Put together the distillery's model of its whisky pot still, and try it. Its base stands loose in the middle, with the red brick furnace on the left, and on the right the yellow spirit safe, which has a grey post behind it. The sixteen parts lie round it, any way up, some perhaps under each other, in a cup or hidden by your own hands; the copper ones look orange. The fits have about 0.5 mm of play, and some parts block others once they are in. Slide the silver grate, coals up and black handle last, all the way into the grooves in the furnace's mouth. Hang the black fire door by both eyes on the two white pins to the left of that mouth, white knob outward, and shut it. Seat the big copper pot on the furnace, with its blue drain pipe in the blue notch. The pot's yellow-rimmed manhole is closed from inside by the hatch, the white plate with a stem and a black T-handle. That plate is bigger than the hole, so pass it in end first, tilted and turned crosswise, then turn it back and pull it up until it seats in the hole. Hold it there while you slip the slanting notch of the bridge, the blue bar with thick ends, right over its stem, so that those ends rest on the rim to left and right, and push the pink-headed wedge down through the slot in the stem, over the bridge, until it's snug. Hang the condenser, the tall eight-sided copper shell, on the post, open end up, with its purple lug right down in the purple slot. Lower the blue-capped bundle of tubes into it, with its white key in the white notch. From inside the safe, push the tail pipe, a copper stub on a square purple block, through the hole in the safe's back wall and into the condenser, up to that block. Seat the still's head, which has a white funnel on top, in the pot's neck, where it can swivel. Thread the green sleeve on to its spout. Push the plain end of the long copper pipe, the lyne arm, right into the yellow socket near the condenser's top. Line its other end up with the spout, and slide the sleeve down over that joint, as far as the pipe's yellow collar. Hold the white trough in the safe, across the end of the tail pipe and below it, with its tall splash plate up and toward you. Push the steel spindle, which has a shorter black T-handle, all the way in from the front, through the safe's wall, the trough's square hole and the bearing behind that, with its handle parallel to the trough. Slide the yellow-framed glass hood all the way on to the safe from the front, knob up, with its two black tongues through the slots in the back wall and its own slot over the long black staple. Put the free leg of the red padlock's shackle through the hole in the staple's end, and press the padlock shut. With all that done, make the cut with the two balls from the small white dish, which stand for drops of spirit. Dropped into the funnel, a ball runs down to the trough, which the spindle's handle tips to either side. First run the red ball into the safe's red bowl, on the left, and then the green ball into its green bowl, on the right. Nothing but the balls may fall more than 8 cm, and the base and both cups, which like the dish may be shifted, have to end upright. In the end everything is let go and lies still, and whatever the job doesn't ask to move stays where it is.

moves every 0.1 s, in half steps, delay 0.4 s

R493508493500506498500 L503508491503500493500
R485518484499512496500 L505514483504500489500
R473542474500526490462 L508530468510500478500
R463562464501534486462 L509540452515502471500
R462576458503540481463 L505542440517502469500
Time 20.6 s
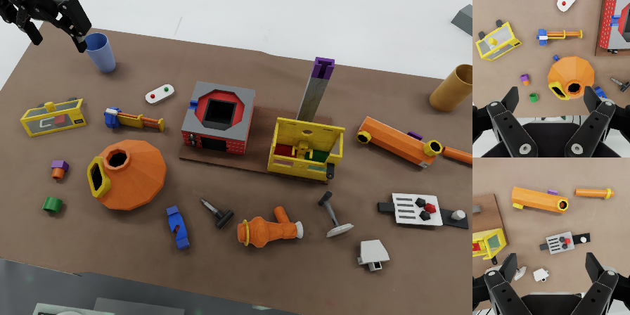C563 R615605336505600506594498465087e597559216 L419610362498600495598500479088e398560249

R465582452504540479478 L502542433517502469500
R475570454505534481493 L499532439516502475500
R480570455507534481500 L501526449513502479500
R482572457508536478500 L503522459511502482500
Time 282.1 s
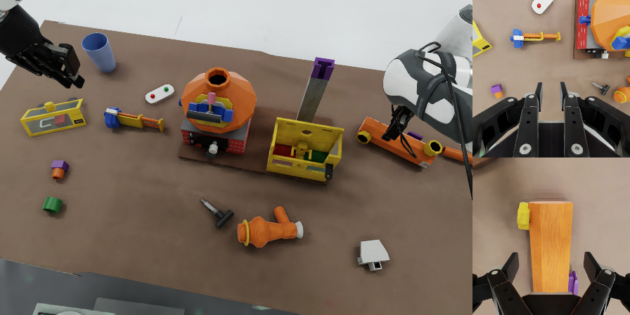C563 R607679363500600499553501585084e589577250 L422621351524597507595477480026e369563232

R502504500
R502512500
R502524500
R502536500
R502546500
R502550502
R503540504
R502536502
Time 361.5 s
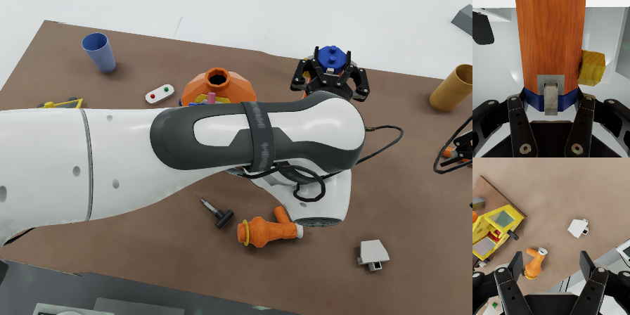C563 R593622298477597512549522416075e593561172 L549612367520500598402500520059e430574266

L503504504
L503504504
L503504504504502501514
L503504504504502501512
L503504504502502502512
L503504504502502502507
hold
L500490500
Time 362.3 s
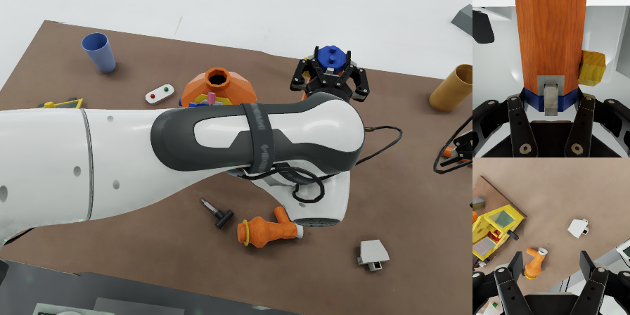C563 R593622298477597512549522416075e593561172 L549612367520499598402500520061e430574266

L498490500
L498490500
L498492500
L498492500
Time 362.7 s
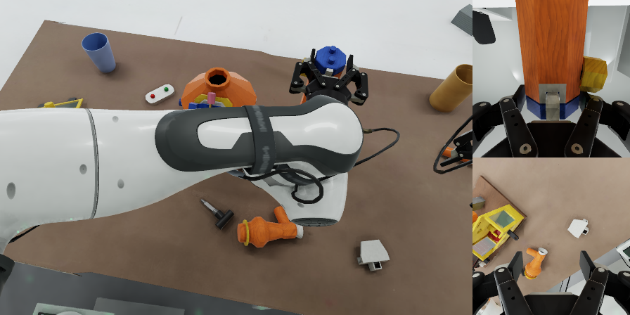C563 R593622298477597512549522416075e593561172 L550614367521498598402499521071e430574266

L498492498
L498494498
L498494498
L498496498
L498496498
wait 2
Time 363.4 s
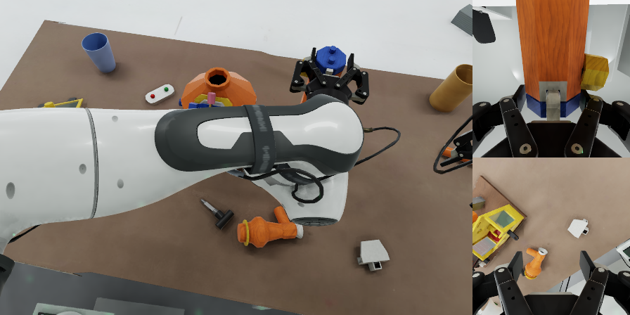C563 R593622298477597512549522416075e593561172 L550613367521498598402500521071e430574266

hold
L498504498
L498504498
L496504487
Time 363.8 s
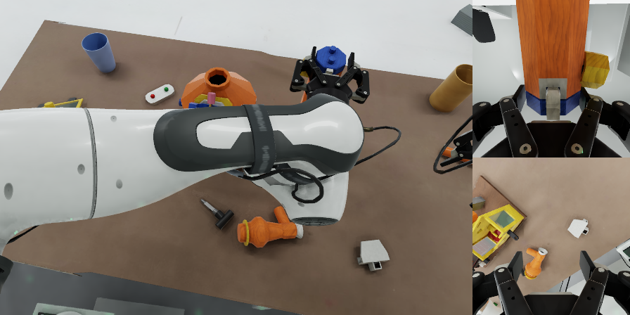C563 R593622298477597512549522416075e593561172 L550613367521498598402500521071e430574266

L494504477
L488502455498498498500
L483498438495498497500
L472486426488498488500
L461474420482496479500
L450454424472496470500
L443438431465498466500
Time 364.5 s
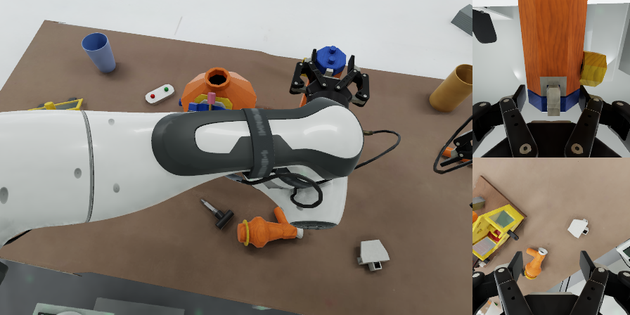C563 R593622298477597512549522416075e593561172 L550613365522498598402499522071e429573265

L434422449463496462500
L428412464462494460500
L422414474460492460491
L421420478460492460491
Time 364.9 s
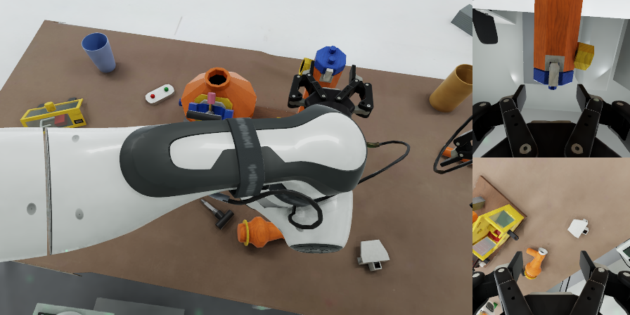C563 R593622298477597512549522416075e593561172 L547609354521506597403509521071e425568257

L413430481459490465492
L406438485459488465500
L401454483462486468500
L401466483464486470500
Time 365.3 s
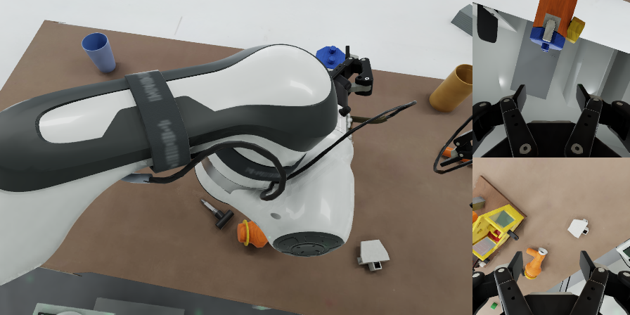C563 R593622298477597512549522416075e593561172 L538595349522522595407532515066e415562245

L420484484471488477500
L419492482472488479500
L419498480467488477500
L431502480470490481500
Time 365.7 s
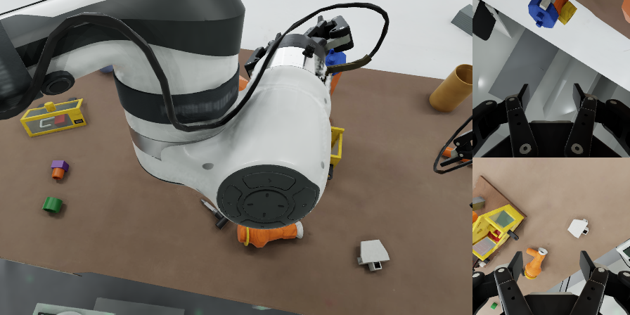C563 R593622298477597512549522416075e593561172 L525583348522537590414551501062e406560234

L425500479470490481500
L420504476468488479500
L431510476470490483500
L422512474469486485500
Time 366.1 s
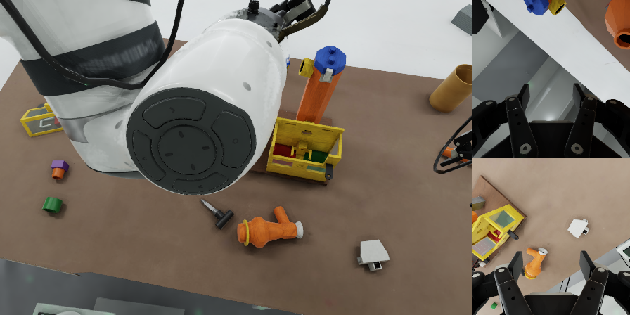C563 R593622298477597512549522416075e593561172 L512579347521547586422561487062e400559227

L419514470467484484500
L431516470469486487500
L428514470467486486500
L423516469465484484500
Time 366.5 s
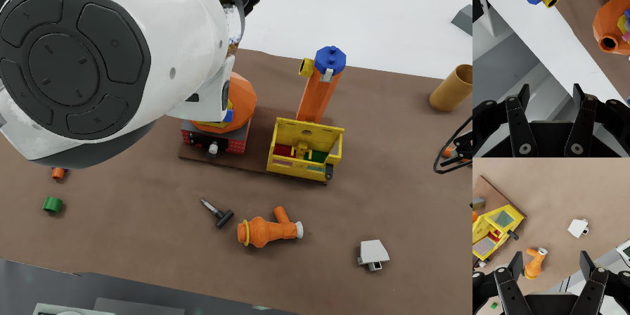C563 R593622298477597512549522416075e593561172 L500577347522555581430567474062e394560222

L434518471467488488500
L430518470467486488500
L427520469465484486500
L440520470467488488500
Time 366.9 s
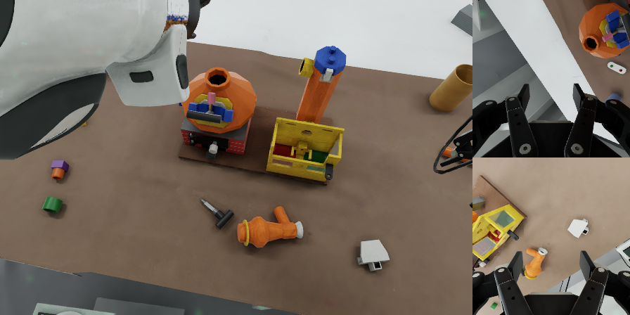C563 R593622298477597512549522416075e593561172 L488576345520563575440569458062e389561218

L435518469467486488500
L433516469465484486500
L446514471467486488500
L440512472467484488500
